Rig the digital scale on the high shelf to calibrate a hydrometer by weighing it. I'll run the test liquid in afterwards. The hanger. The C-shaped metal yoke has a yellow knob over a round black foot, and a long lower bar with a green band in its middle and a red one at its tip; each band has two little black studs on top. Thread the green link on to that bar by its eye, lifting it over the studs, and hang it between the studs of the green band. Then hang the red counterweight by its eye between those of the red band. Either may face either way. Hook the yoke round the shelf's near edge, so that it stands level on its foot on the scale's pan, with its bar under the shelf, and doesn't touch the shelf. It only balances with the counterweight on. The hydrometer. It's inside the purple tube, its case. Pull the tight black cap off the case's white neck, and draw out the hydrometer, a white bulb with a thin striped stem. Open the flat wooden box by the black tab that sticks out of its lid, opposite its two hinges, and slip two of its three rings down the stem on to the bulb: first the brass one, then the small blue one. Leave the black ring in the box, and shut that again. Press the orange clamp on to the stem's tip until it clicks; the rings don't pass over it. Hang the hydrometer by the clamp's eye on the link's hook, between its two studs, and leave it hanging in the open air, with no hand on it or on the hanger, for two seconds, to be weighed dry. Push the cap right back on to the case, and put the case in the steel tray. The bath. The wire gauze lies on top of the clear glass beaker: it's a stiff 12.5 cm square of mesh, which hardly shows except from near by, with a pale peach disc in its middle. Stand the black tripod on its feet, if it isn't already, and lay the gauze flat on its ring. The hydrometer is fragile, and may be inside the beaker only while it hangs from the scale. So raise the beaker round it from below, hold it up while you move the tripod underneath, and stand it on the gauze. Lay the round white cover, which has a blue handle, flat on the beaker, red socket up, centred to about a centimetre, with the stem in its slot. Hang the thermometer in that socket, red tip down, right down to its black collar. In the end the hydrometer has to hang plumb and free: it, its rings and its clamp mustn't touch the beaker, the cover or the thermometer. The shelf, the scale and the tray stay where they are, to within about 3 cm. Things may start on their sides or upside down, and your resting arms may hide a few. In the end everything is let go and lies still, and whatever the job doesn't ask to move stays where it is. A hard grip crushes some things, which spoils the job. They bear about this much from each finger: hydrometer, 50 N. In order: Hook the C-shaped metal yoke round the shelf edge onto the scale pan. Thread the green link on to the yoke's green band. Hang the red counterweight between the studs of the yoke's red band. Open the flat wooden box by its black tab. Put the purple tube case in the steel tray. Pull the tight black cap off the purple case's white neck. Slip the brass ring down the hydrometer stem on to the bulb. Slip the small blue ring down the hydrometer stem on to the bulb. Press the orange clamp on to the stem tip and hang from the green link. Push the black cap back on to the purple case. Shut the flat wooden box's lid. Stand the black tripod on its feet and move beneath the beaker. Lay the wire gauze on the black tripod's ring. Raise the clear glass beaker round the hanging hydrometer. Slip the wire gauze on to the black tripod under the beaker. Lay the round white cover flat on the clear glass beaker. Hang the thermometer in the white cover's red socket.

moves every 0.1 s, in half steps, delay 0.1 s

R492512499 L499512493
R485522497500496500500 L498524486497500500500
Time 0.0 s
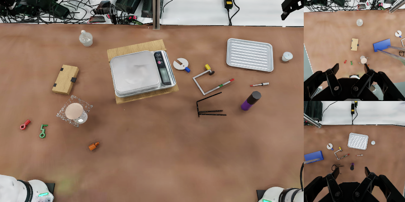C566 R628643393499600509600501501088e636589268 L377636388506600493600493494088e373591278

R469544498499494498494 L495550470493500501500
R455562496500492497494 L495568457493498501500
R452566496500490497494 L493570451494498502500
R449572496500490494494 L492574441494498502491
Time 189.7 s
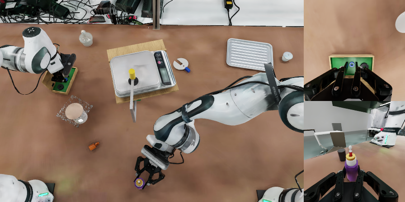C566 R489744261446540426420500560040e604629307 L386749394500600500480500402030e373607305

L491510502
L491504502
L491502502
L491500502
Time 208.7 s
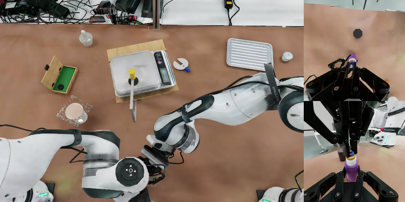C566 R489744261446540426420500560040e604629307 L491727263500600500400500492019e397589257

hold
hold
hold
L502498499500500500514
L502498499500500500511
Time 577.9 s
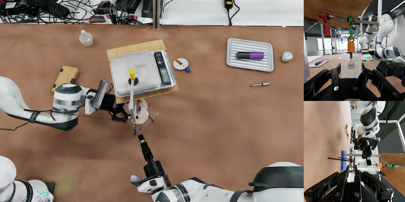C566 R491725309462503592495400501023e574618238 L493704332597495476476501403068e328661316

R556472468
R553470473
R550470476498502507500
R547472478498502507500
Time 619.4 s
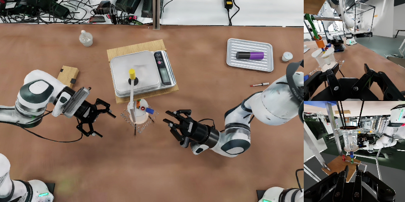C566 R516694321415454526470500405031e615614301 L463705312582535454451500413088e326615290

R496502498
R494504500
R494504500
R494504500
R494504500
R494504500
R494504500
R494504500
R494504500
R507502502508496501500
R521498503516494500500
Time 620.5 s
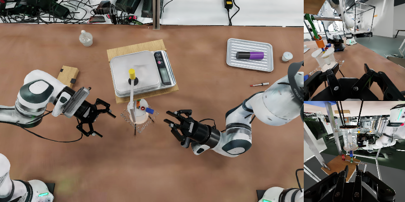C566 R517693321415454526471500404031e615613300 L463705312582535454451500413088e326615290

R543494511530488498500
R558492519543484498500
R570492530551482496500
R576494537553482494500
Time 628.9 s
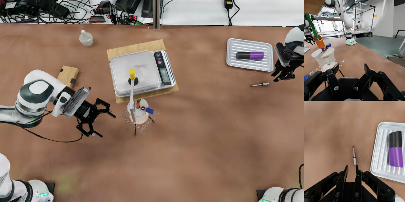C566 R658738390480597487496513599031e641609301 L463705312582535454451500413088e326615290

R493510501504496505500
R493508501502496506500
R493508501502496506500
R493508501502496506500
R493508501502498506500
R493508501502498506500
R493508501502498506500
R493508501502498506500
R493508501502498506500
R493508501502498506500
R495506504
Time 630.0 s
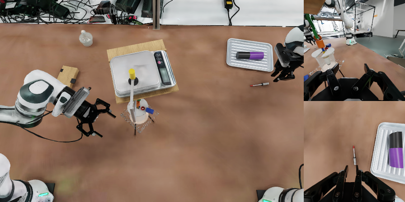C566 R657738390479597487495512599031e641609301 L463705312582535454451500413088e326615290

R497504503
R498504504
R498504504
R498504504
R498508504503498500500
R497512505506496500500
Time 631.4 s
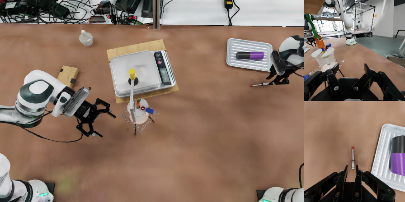C566 R655746390479598496488502599031e641609301 L463705312582535454451500413088e326615290

R498532507
R498534507
R499532508
R499532508
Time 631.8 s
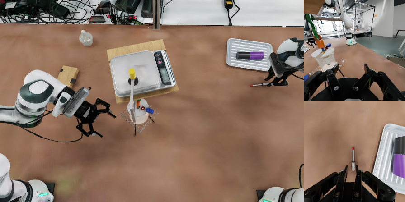C566 R654748390479598497487501599031e641609301 L463705312582535454451500413088e326615290

R498532510
R498528510
R499526508
R501520510
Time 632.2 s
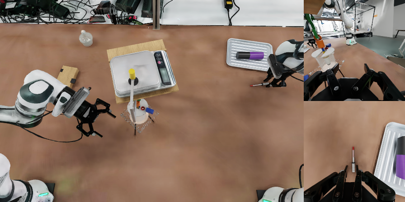C566 R654751389479598497487501599031e641610303 L463705312582535454451500413088e326615290

R501518510
R501516510
R501514510
R501514510
R501514510
R501514510
R501514510
R501514510
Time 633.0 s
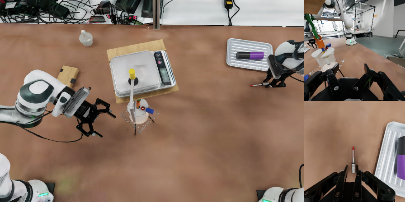C566 R654752389479598497487501599031e641611303 L463705312582535454451500413088e326615290

R502512509
R502506512
R502502512
R501498510
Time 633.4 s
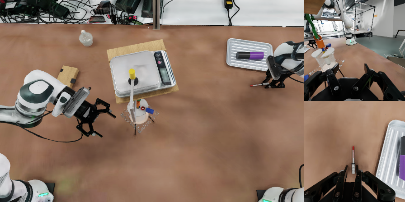C566 R654754389479598497487501599031e641612304 L463705312582535454451500413088e326615290

R501496507
R501496507
R501496507
R500496506
R500498506
R500498506
R500498506
R501498504
R501498504
R501498504
R501498504
R501498504
R500498503
hold
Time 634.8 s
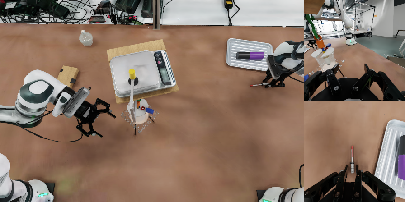C566 R654754390479598497487500599031e641612304 L463705312582535454451500413088e326615290

hold
hold
R499500498498500501469
R499498498498500501470
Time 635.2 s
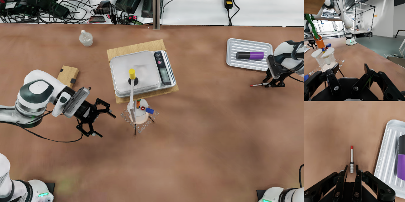C566 R654754391479598497487500599030e641612304 L463705312582535454451500413088e326615290

R499498498498500501471
R499498498498500501489
R497498497498500501491
R497498497498500501491
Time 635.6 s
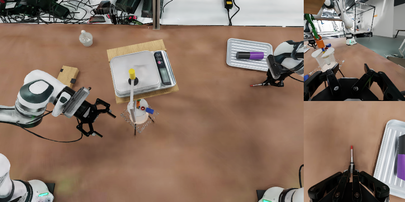C566 R654754391479598497487500599009e641612304 L463705312582535454451500413088e326615290

R499500498500500500491
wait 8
R496484498502498499491
R493470498502496496491
R482442494504492489491
R474416491506486482491
R458392481507478471491
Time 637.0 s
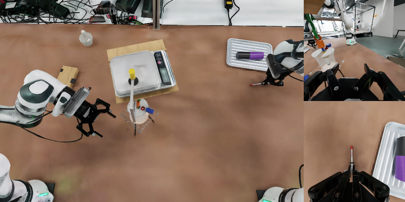C566 R653753391479598498486499599009e641612304 L463705312582535454451500413088e326615290

R446378467506474464491
R431380453507470459491
R424386444509468458491
R423398437513468460491
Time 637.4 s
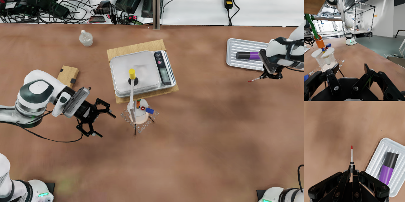C566 R644737393495600499469499595009e634604295 L463705312582535454451500413088e326615290

R424408436516468460491
R424418436519468463491
R424422436520466465491
R426428437524466469491
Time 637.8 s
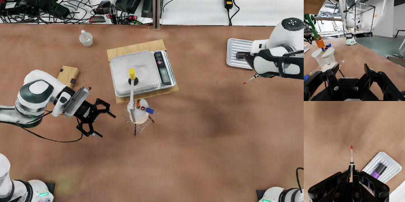C566 R631724387514599506452501588009e629596282 L463705312582535454451500413088e326615290

R428432440524468472491
R446446449520476480491
R446450449521476482491
R444450450524474482491
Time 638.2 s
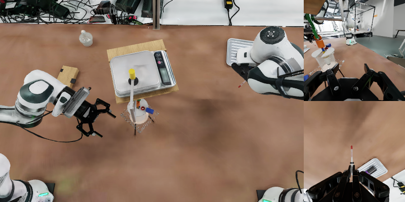C566 R619716382525595518438502579009e629591272 L463705312582535454451500413088e326615290

R450456453522476486491
R440454448524474488491
R436450447525472486491
R446454452524476488491
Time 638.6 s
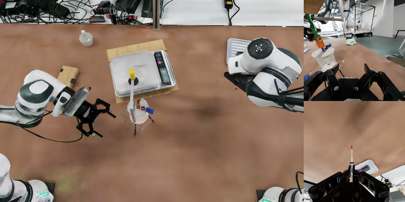C566 R611711378530591530428501570009e631589265 L463705312582535454451500413088e326615290

R440454448525474489491
R439452444528470489491
R450456451525474489491
R445454445526472491491
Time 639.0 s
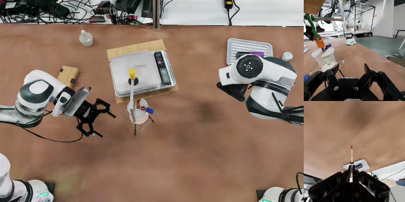C566 R601706373531585543419500558009e633587258 L463705312582535454451500413088e326615290

R440452446529470491491
R451456452526476494491
R446456446527474495491
R442454444530470495491
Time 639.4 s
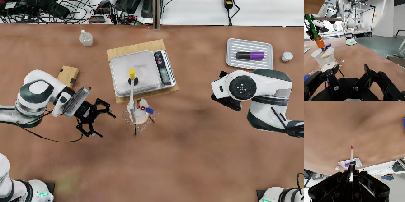C566 R591702368528579555411499546009e634586253 L463705312582535454451500413088e326615290

R452458449527474495491
R445456445529472497491
R442454444530468498491
R450456451528472499491
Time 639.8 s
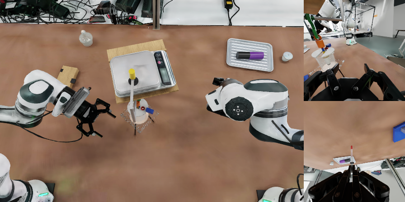C566 R582697362522571567406498533009e636586248 L463705312582535454451500413088e326615290

R446456446528470499491
R441454443530468501491
R447458448527472504491
R444458443527470504491
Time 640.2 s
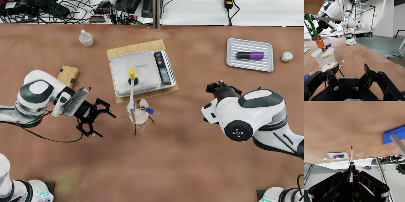C566 R574694358514564576402498520009e637586243 L463705312582535454451500413088e326615290

R439456441529468504491
R446460446527470504491
R439458441526468506491
R438456440526466506491
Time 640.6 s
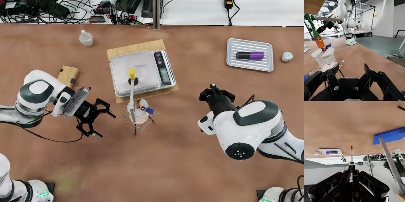C566 R562689351501555584400497503009e639586240 L463705312582535454451500413088e326615290

R445458445525468508491
R441458440525468508491
R436458437526466509491
R439460441523468509491
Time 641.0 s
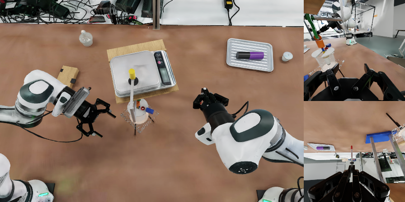C566 R554686346490547587401497490009e640586237 L463705312582535454451500413088e326615290

R437460438525468510491
R434458438525466510491
R437458441525468510491
R432458439522468510491
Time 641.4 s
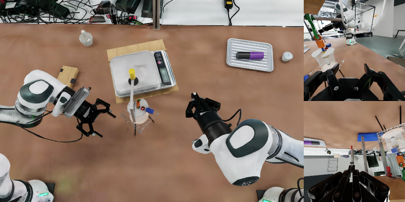C566 R541682338474538589404497473009e640586236 L463705312582535454451500413088e326615290

R428458438520468512491
R427460439520466512491
R419460443520466514491
R414460445517466514491
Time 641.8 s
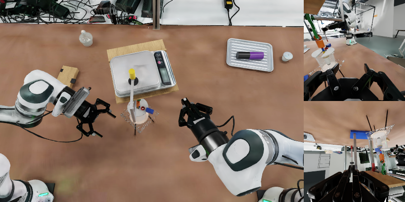C566 R531678330460530587409499459009e640586236 L463705312582535454451500413088e326615290

R420468453513472512491
R412472459510474512491
R410480466510474512491
R419486472508478512491
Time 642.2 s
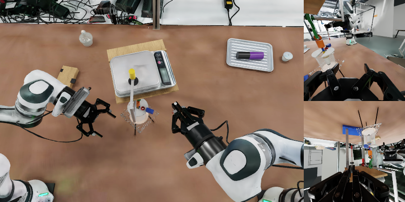C566 R523674325451523584414499450009e640586235 L463705312582535454451500413088e326615290

R424492478506480510491
R429494482503482510491
R435494482503484510491
R447494484502486509491
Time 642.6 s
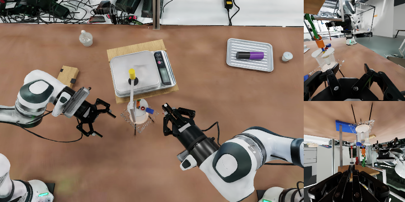C566 R513672323444518581418499443009e635586239 L463705312582535454451500413088e326615290

R453494485502486509491
R456494485502488509491
R459492485502488509491
R459492485501488507491
